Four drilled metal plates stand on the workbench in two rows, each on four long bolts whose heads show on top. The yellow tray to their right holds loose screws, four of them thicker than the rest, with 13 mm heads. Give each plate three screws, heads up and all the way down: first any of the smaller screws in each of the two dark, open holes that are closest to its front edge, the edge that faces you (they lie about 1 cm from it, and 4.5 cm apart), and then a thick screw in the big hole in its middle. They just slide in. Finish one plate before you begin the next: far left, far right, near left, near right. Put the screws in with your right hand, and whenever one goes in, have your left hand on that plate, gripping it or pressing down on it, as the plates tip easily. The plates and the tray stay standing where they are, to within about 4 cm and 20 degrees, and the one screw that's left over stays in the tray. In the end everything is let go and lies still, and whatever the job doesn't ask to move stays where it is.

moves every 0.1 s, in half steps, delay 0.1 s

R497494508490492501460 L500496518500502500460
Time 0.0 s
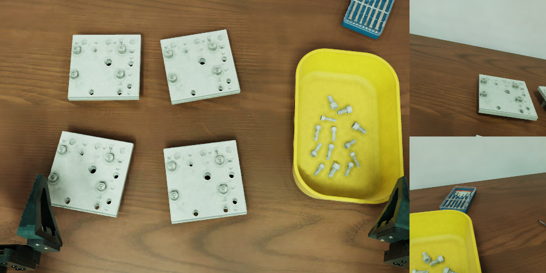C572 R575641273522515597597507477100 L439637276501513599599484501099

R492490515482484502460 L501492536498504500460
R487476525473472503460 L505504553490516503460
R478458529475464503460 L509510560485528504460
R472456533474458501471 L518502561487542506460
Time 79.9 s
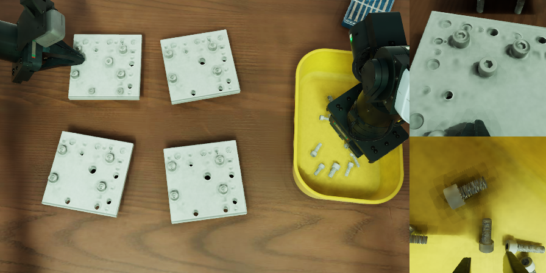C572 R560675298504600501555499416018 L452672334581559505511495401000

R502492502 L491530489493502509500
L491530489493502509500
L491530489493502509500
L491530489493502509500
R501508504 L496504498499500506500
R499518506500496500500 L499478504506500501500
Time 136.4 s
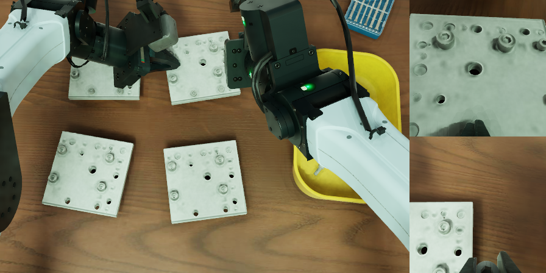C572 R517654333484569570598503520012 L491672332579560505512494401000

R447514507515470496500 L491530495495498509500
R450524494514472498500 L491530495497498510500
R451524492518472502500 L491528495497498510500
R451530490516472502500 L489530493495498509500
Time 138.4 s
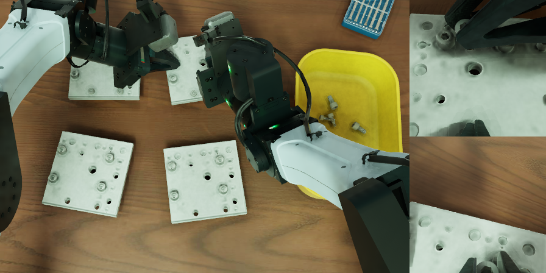C572 R505669335464554576590500543012 L491672332579560505512494401000

R491488495 L489530493495498509500
R496486498 L489530493495498509500
R498486500 L489530493495498509500
R500484502 L489530493495498509500
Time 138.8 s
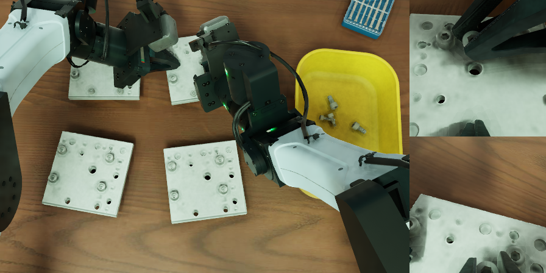C572 R504670334463555575590499544012 L491672332579560505512494401000

R498484502 L489530493495498509500
R500484502 L489530493495498509500
R500486502 L489530493495498509500
R500492502 L489530493495498509500
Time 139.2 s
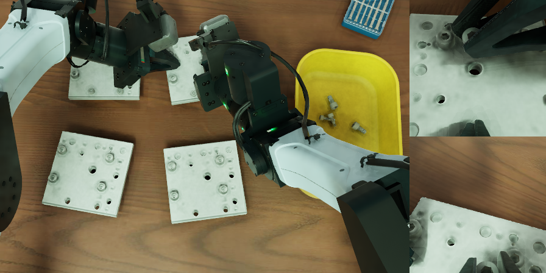C572 R504668334463553576590499545012 L491672332579560505512494401000

L489530493495498509500
L489530493495498509500
L489530495495498509500
R492500497500496502500 L489530493495498509500
R487500494497492506500 L491528495497498510500
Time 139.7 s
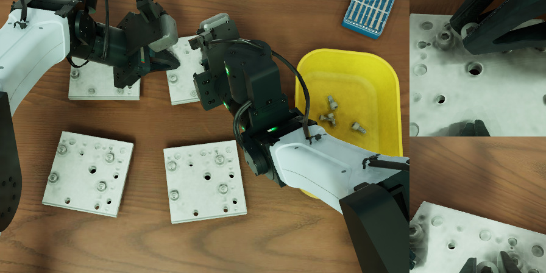C572 R504668334463553576589499545012 L491672332579560505512494401000

R487504494498492504500 L491530495497498510500
R490510499499496504500 L489530493495498509500
R496514499 L489530493495498509500
R498522498496500499500 L489530493495498509500
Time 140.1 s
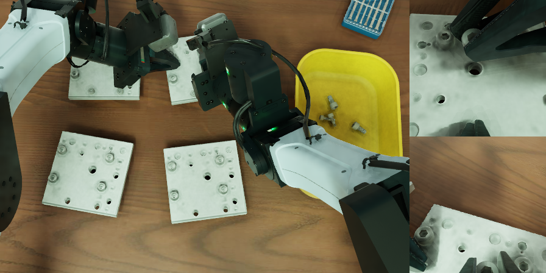C572 R502666335459551576588501547012 L491672332579560505512494401000

R501534494492500497500 L489530493495498509500
R501540494490500497500 L489530493495498509500
R503544494490500497500 L489530493495498509500
R503548494490500497500 L489530493495498509500
R503552494490500497500 L489530493495498509500
R503556494490500497500 L489530493495498509500
R501554496490500497500 L489530493495498509500
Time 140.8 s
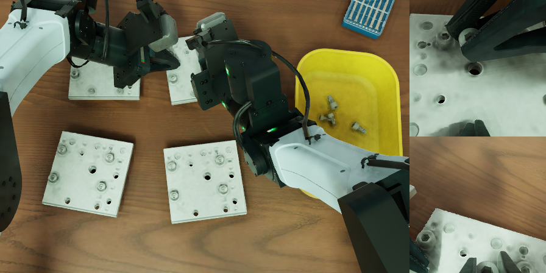C572 R502667335459551575588501548012 L491672332579560505512494401000

R502550496492500497500 L489530495495498509500
R503546494492500497500 L489530495495498509500
R503542492490500497500 L491530495497498510500
R503542492490500497500 L491530495497498510500
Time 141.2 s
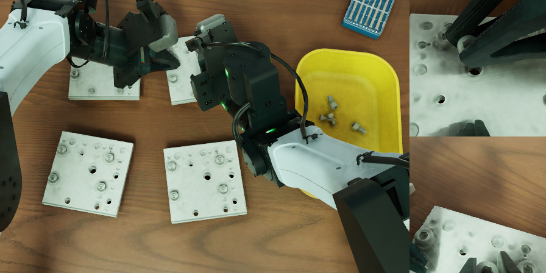C572 R502668335459551575588501548012 L491672332579560505512494401000

R503542492490500497500 L489530493495498509500
R503542492490500497500 L489530493495498509500
R505542493490500497500 L489530493495498509500
R505538495490500497500 L489530493495498509500
R502526496494500497500 L489530493495498509500
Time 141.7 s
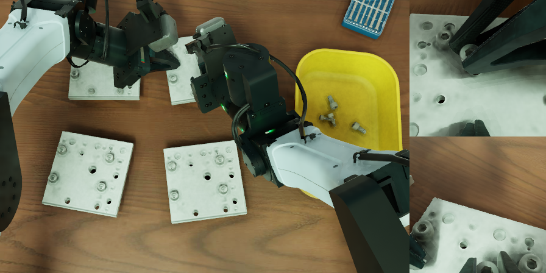C572 R502672334459553574588501548012 L491672332580560505512494401000

R502514498 L489530493495498509500
R502512498 L489530493495498509500
R502510498 L489530493495498509500
R502510498 L489530493495498509500
R502510498 L489530495495498509500
R502510498 L489530495495498509500
R500508498 L489530495497498510500
R500508498 L489530495497498510500
R500508498 L489530493495498509500
R502508498 L489530493495498509500
R500504500498500500514 L489530493495498509500
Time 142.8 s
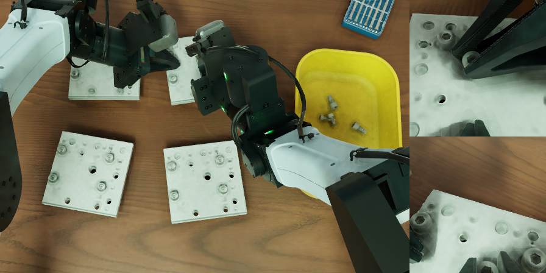C572 R502672334459554574588501548014 L491672332580560505512494401000

R500500500500500500507 L489530493495498509500
R499482504506500503500 L489530493495498509500
R499468510510502503500 L489530493495498509500
R496442512513502506500 L489530493495498509500
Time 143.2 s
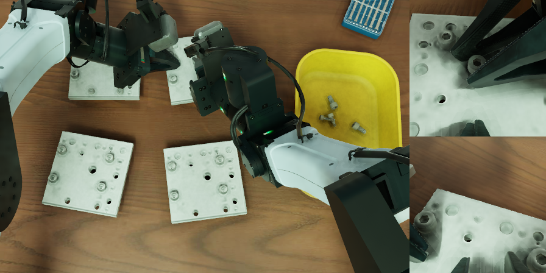C572 R501673334458554573587501549019 L491672332580560505512493401000

R494418513519502508500 L489530495495498509500
R503400508513508506500 L489530495495498509500
R510384503506516501500 L491530495497498510500
R525372493500526498500 L491528495497498510500
R535360494500534498500 L489530493495498509500
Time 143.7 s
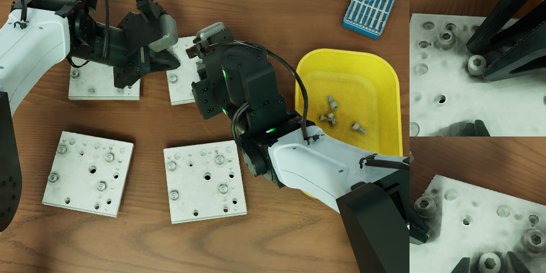C572 R504672329464563568589501546019 L491672332580560505512493401000

R543360493500540498500 L489530493495498509500
R551366494502544500500 L489530493495498509500
R554380491502546502500 L489530493495498509500
R556392485500546502500 L489530493495498509500
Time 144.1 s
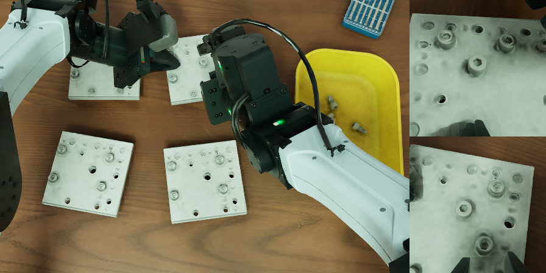C572 R514665320484578560596498527019 L491672332580560505512493401000

R557400483498546504500 L489530493495498509500
R554400485499546504500 L489530493495498509500
R554402487499546506500 L489530493495498509500
R556406487499546508500 L489530495495498509500
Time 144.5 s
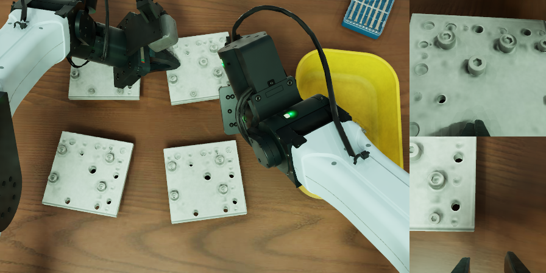C572 R522664311498588548599496512019 L491672332580560505512493401000

R556412487499546510500 L489530495495498509500
R562416488499546510500 L489530495497498510500
R562420488498546512500 L491530495497498510500
R558426487500546512500 L489530493495498509500
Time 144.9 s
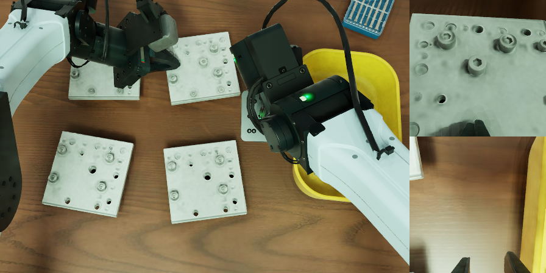C572 R532662302509595530599493492019 L491672332580560505512493401000

R554432485498546516500 L489530493495498509500
R553440483498544518500 L489530493495498509500
R551448482497544520500 L489530493495498509500
R549456482497542520500 L489530493495498509500
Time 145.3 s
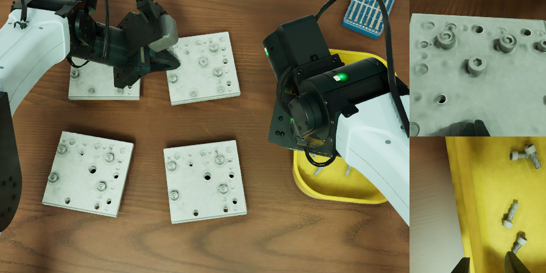C572 R543661293511599510595492469019 L491672332580560505512493401000

R540472485495542522500 L489530493495498509500
R536486490495540522500 L489530493495498509500
R523506497493540521500 L489530493495498509500
R514522500492536519500 L489530495495498509500
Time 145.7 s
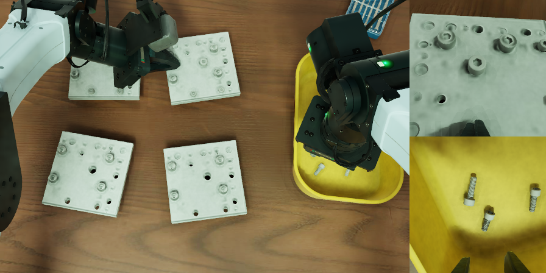C572 R549662290504600500588496453019 L491672332580560505512493401000

R506526501492528515500 L489530495495498509500
R504520502494524513500 L491530495497498510500
R503514504499520510500 L491528495497498510500
R505512507501518508500 L489530493495498509500
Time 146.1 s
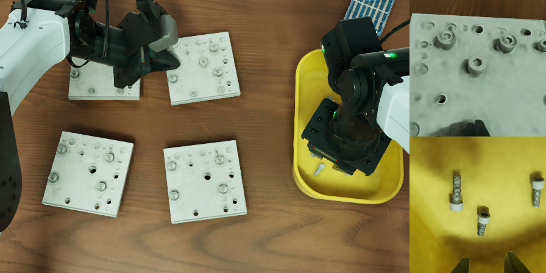C572 R549669288498599490582496443019 L491672332580560505512493401000

R505508507501514506500 L489530493495498509500
R505504511505512507500 L489530493495498509500
R504500513507512505500 L489530493495498509500
R506498515508510503500 L489530493495498509500
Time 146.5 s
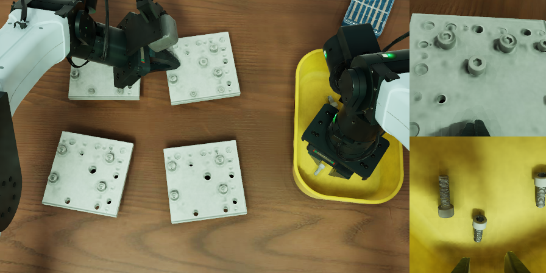C572 R549673287494599486580497440019 L491672332580560505512493401000

R506500515508508501500 L489530493495498509500
R506502515508506501500 L489530493495498509500
R506496515510506501500 L489530493495498509500
R506490515510506501500 L489530493495498509500
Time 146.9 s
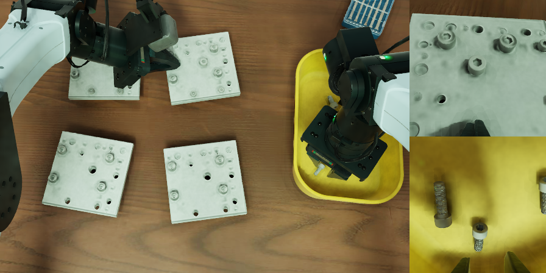C572 R549675287493599485579496439019 L491672332580560505512493401000

R508486515510506499500 L489530495495498509500
R508486515510504499500 L489530495497498510500
R508486515510504499500 L489530495497498510500
R508486515510504499500 L489530493495498509500
R506486513510504499500 L489530493495498509500
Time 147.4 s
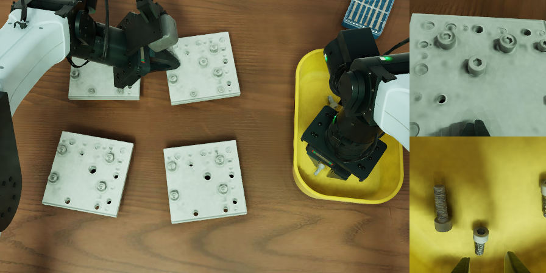C572 R549675288493599487578497437019 L491672332580560505512493401000

R503486510508502499500 L489530493495498509500
R501484506506502499500 L489530493495498509500
R501484506506500499500 L489530493495498509500
R501488506 L489530493495498509500
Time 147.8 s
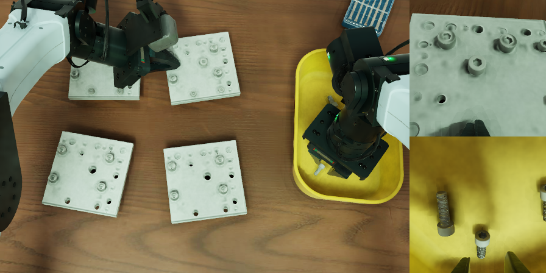C572 R549674289492599489577499436019 L491672332580560505512493401000

R501494504 L489530493495498509500
L489530493495498509500
L489530493495498509500
R503508504 L494504499501498504500
R503518508 L499478506506500499500
R503528508498498498500 L501454508510500499500
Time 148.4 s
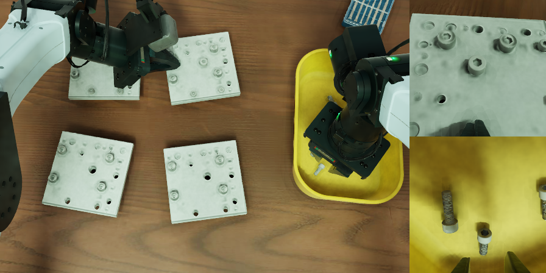C572 R549674290492599492577501437019 L491672332580560505512493401000

R506536503492498497500 L500430512518500500500
R507542495488498496500 L500408514522500499500
R505544491486498496500 L500388514527500497500
R505536493488498496500 L488380498525500497500
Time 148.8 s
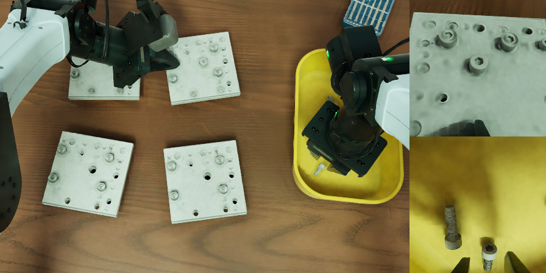C572 R550677290494599489577498437019 L491671333578562507512495401000

R503534492490498499500 L475376479521500495500
R503528494492498499500 L459394458517500492500
R503522494494498499500 L444416450517500492500
R503520494492498499500 L432430445515500492500
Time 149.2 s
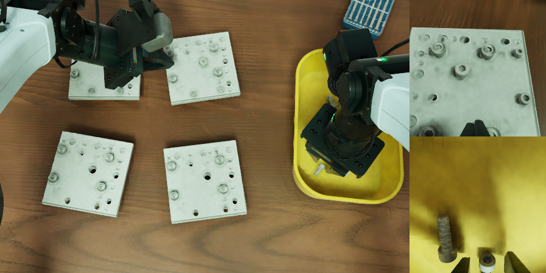C572 R550679290494599488577497437019 L485664325577563508514496401000

R503522492492498499500 L450432461515502492500
R503522494492498499500 L457430460519504490500
R503520494494498499500 L455430454520504488500
R502514496 L445432445518502488500
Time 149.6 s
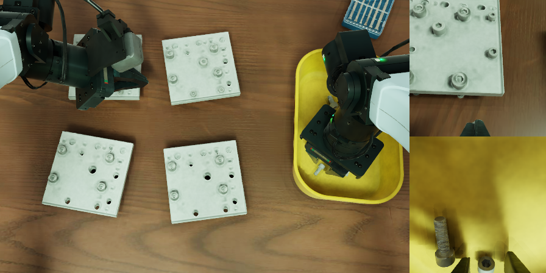C572 R550680289494599486577495437019 L477664318577563508514495401000

R500506498 L454432462520502488500
R500504498 L456436462521502491500
R500504500 L453440454521504491500
L445444445519502490500
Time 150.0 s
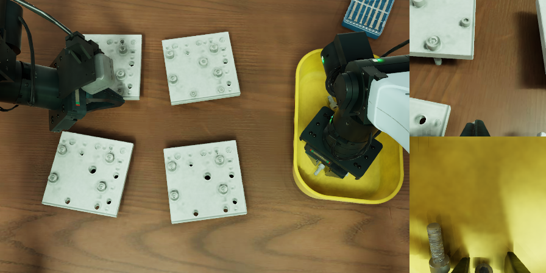C572 R550681289494599486578495437019 L469664309578562507515492402000

L456442462523502491500
L456448462523502491500
L455452456523502491500
L448456453521502493500
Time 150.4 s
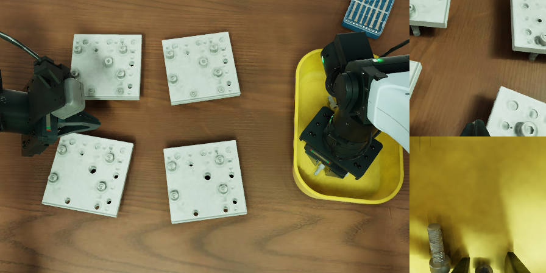C572 R550681289494599485578495437019 L460664300579561507516491402000

L460456469525502493500
L469462478527502495500
L476468481525502495500
L478472483521500495500
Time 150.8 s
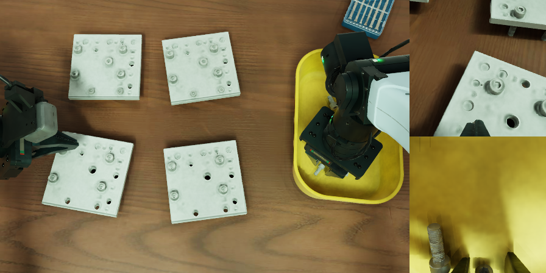C572 R550681289494599485578495437019 L454665294579560508516492402000

L479472487521500497500
L483472490519500496500
L487470494517500496500
L492474499517500496500
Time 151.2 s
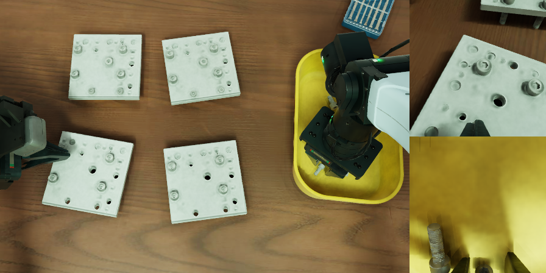C572 R550681289494599485578495437019 L451666291580560509515494401000

L494480503514498498500
L496486503512498498500
L495490505512496498500
L495488505510496497500
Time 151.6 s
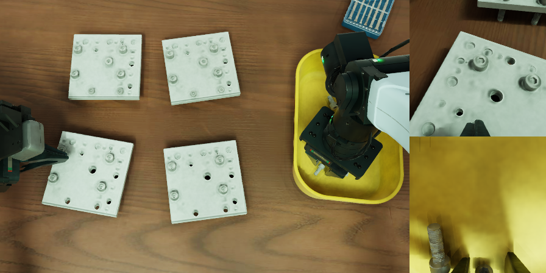C572 R550681289494599485578495437019 L451667291580560509515496401000

L496484503509496495500
L496480503509496495500
L496482503509496495500
L498480504509496495500
L497480506509496495500
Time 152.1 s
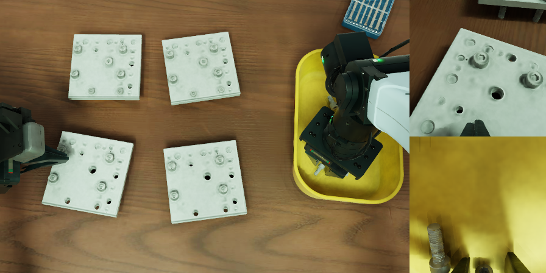C572 R550681289494599485578495437019 L450668290580559510516495401000

L497480508510498497500
L499480508510498497500
L501482506508500499500
L501484504506500499500
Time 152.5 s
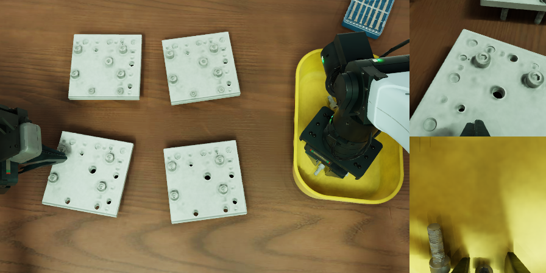C572 R550681289494599485578495437019 L450667291581558512517497401000

L499488504
L500494502
hold
hold
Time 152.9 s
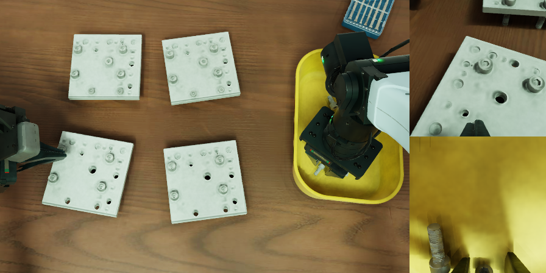C572 R550681289494599485578495437019 L450665291581557513516499401000

hold
R500502498498500500494
R500502498498500500494
R500502498498500498491
R502502496498500498492
R502502496498500498494
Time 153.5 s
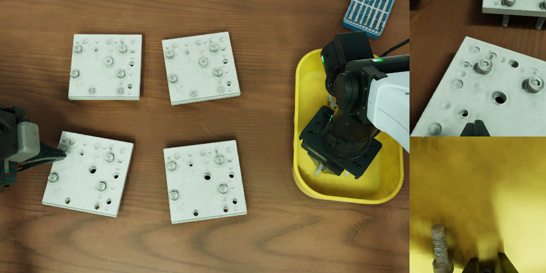C572 R550681290494599486578496437009 L450665291581557513516499401000

R502502496498500498495
R502502496498500498495
R502502496498500498495
R501480504506500499504 L492512499499502508500
R500456514514500500500 L486526498498504516500
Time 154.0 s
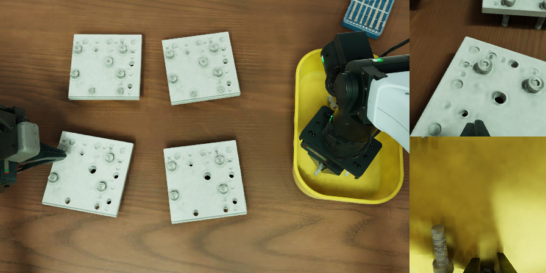C572 R550681290494599486578496437009 L450666291580558512516499401000

R499430520524500501500 L482534498496504518500
R496406528534500502500 L480538497495504520500
R493386525536490501500 L486534496494502513500
R490388515531480494500 L490530497493502509500
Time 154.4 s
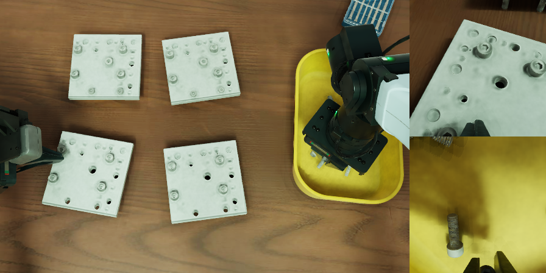C572 R550673293494600497578503438009 L448668291576564511515500401000

R471396504530472490500 L495526495494502503500
R455396502530466488500 L497524496492500501500
R455408506528472489500 L499524496492500501500
R445422503527474491500 L499528496492500501500
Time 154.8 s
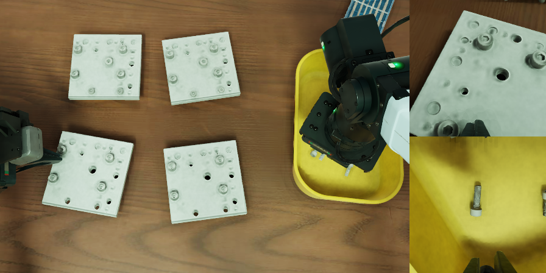C572 R546662292500600506587503450009 L448669291576565511514500401000

R433436502529474492500 L499532494490500501500
R432442497529474494500 L499532494488500498500
R428450495529476494500 L501536492488500498500
R427460489529476494500 L501536492488500498500
